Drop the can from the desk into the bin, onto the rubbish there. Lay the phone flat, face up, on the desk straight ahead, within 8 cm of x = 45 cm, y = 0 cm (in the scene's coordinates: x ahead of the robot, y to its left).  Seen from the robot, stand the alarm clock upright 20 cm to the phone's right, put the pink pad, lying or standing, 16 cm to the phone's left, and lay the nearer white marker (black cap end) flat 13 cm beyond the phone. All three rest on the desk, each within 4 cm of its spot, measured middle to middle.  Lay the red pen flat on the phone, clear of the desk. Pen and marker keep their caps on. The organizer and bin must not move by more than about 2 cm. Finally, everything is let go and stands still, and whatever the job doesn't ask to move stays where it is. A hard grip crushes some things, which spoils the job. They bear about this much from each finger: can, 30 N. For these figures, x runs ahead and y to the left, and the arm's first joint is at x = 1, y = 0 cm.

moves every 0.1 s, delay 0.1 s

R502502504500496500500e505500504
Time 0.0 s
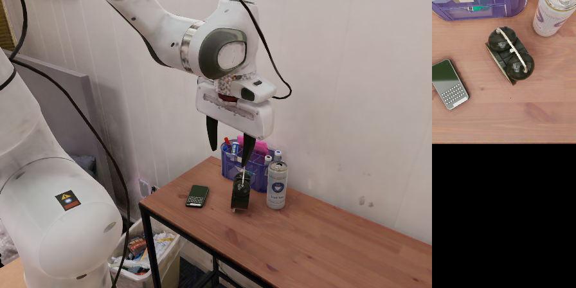C529 R507602422495600508574509433088e445483339

R509507513499486498500e516500514
R517514526498474497500e530502528
R523521534496467496500e539505539
R524525535496466496500e537509542
R520522530496471496500e529510536
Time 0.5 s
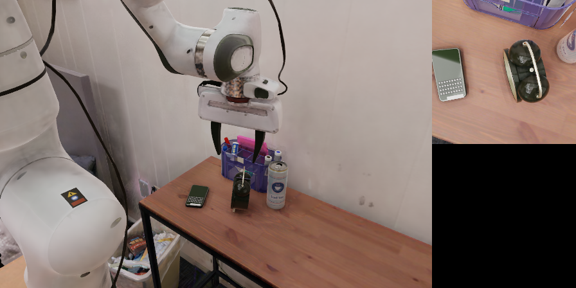C529 R513608432497600503595504468088e455484348

R512515519498481498500e517508522
R505504508499493499500e506503508
R501499501
R500498499
hold
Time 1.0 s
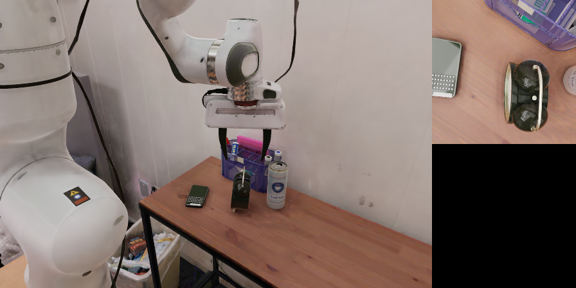C529 R517614439499600500600501490088e462487358

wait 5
R500504504500500500492
R500508508500500500492
R501517517500500500493
R502523523
R501529523
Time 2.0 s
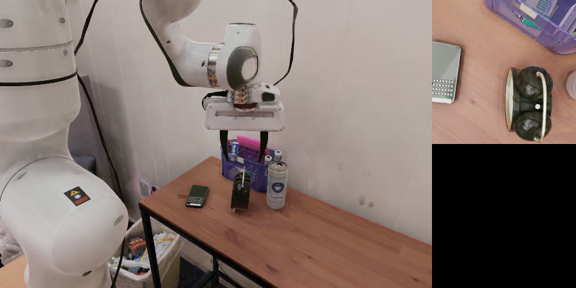C529 R517618443500600499600500490078e464489361

R501530520
R501531512
R502533507
R502534502
R502535502
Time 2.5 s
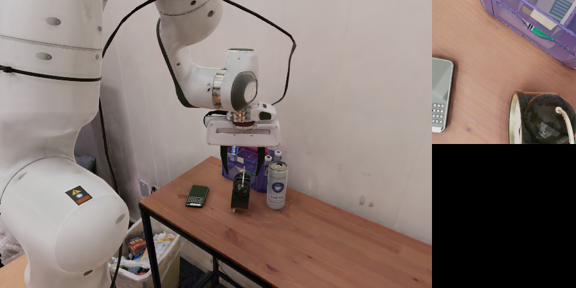C529 R517634449499600499600501490078e472495373

R501529502
R501524502
R502514502
R502509501
R501504502500499499492
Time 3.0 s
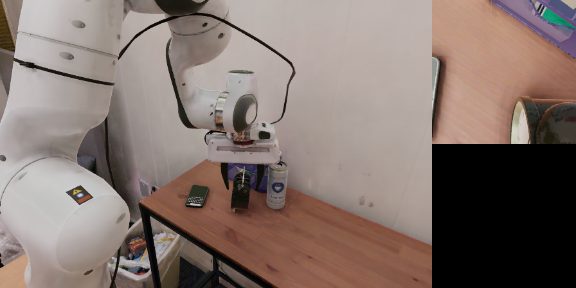C529 R517646449499600499600501490078e477501379

R501502501500499499492
R501501501501500500485
R501501500501501500485
R501501500500500500485
R500501501500500500485
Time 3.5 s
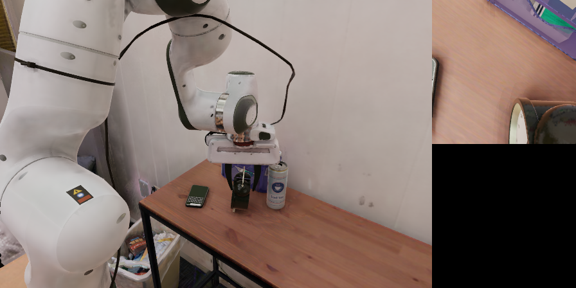C529 R517646449500600500600500490056e477501379

R500501501500500500485
R501501500500500500485
R501501500500500500492
R501501500500500500492
R500492500500500500492
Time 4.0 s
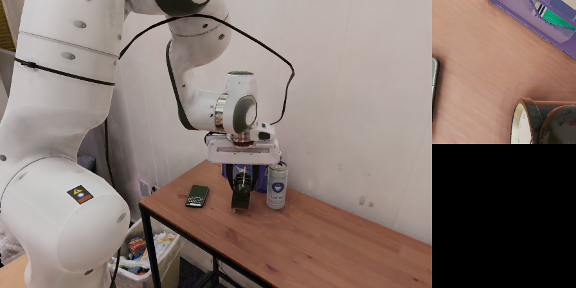C529 R517646449500600500600500491050e476501379

R500483500
R499475500
R498474500
R497486499
R499496499
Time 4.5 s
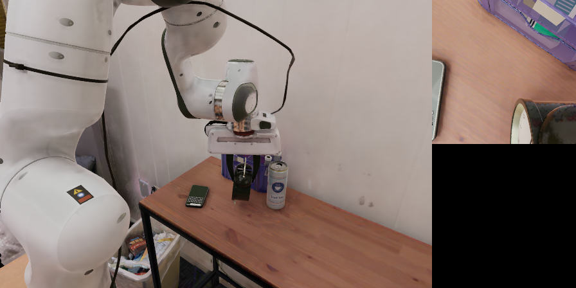C529 R518638450500600500600500490050e474498376

hold
hold
R499498501
hold
hold
hold
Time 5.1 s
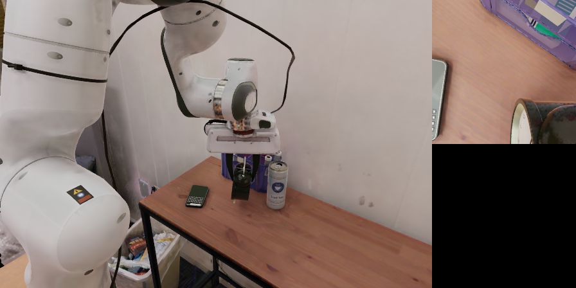C529 R517638450500600500600500491050e474497375

hold
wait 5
R503500494500498500490
R506500489500495500490
R512499479500490500490
R515499474501487500490
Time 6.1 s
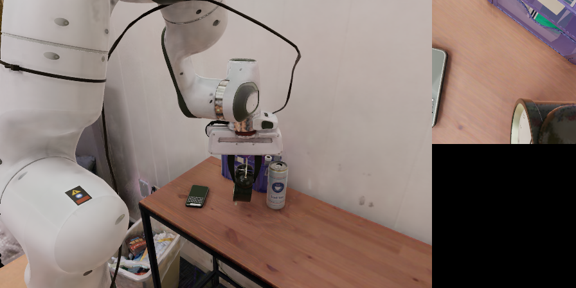C529 R519637446500600499600500496050e474496373

R517500469501486500490
R517500469501485500490
R516500471500485500490
R516499471500486500490
R516499471501486500490
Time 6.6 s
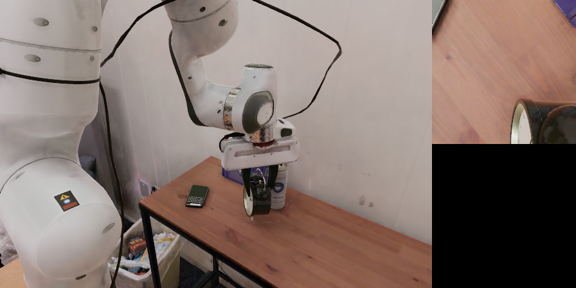C529 R528637431499600499597501523050e475494366

R516500470501486500490
R516500470501485500490
R516499471500485500490
R517499471501486499490
R516499470501486500490
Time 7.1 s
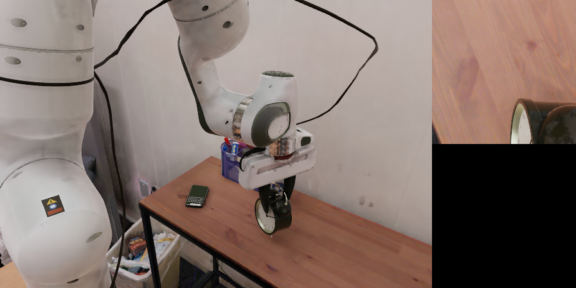C529 R537637415500600499588501548050e475491360

R516500470501485500490
R517499470500485500490
R518499471500486499490
R517500470500486500490
R515508473501487500490
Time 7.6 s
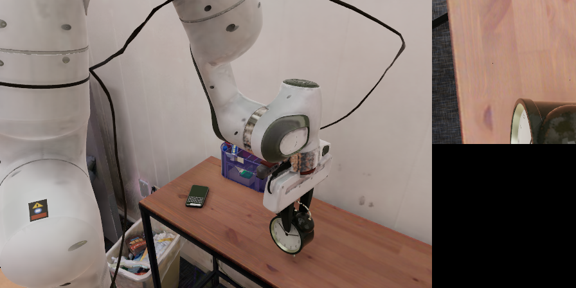C529 R546636399500600499572501570050e476491355

R514515477501488500490
R508523488501493500490
R504525497
R502516503
R502509502
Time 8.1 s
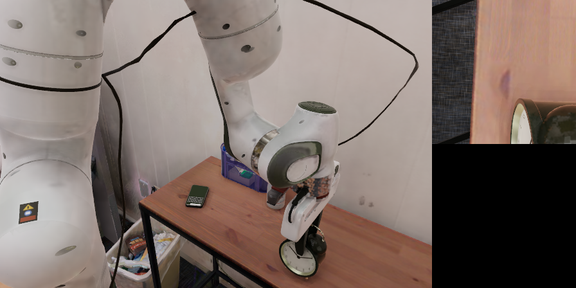C529 R550645391499600500562501579050e482493355

R502503500
R501502500
R501501501500500499523
R501501501500500499523
R501501500499500499514
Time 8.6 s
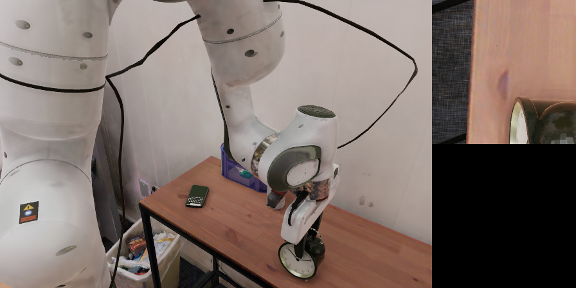C529 R550646391499600500562500579064e484494356

hold
hold
hold
R501492500
R500483500
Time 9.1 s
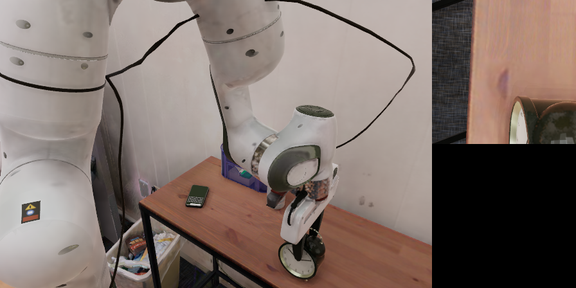C529 R550646391500600500562500579071e483494356

R499464500
R497452500
R498448506500495501514
R498453511500490501515
R499471513500491501508
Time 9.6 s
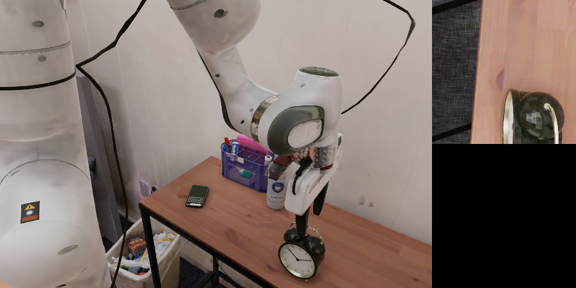C529 R551626393501600500557500582081e470487350

R499483511500493501500
R499496505500496501500
R499498502
hold
hold
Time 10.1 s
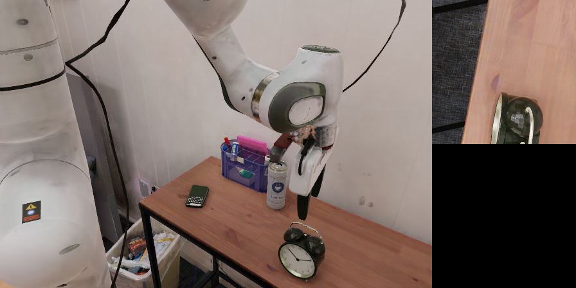C529 R550620397500600500550500586085e466486350

R502498510e503501503
R507493540e513505512
R511489578500498501500e524512525
R508487603e529518538
R501488603499498500500e524520543
R495490585e515519538
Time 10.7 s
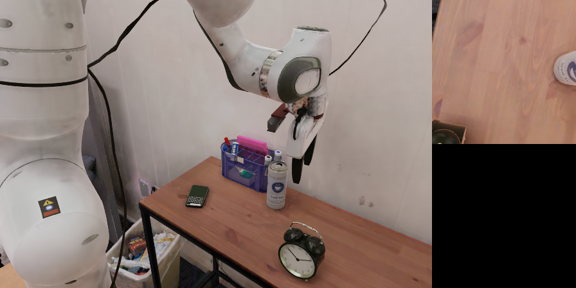C529 R552615430499600501548499588085e473491359

R494494553e508513525
R500498518e504506510
R503499498
R501499496
hold
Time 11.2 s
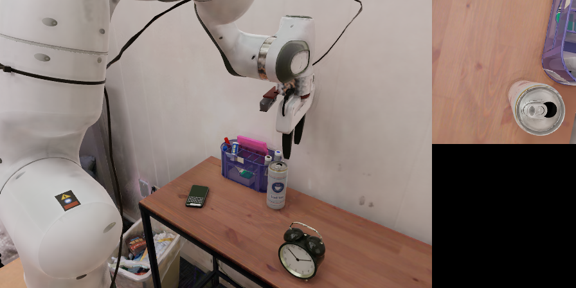C529 R551613449500600500547500588085e477496369

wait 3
R497503501
R494507503
R488516507
R486522509
R488527508
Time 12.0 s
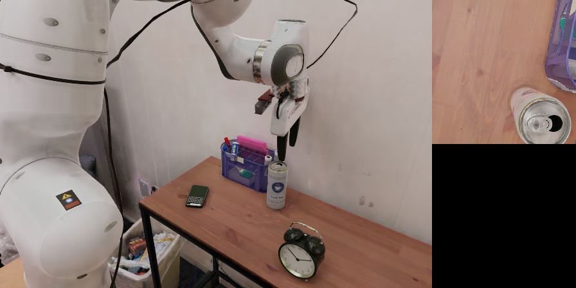C529 R547617450500600500547500588085e477496370

R492527505
R497528503
R499529502
R501524502
R502519501
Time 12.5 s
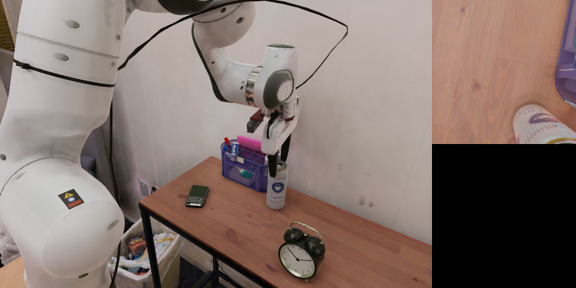C529 R543631452500600500547500588085e480500375

R502511501
R502507501
R502503501500500500495
R501501501500500500495
R501501500500500500492
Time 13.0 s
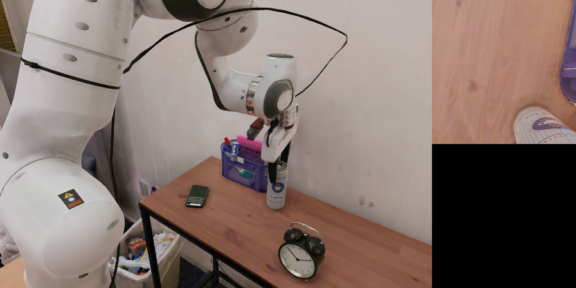C529 R543636452500600500547500588082e482502377

R501501500500500500492
R501501500500500500492
R501501500500500500492
R501501501500500500492
R501500501500500500492
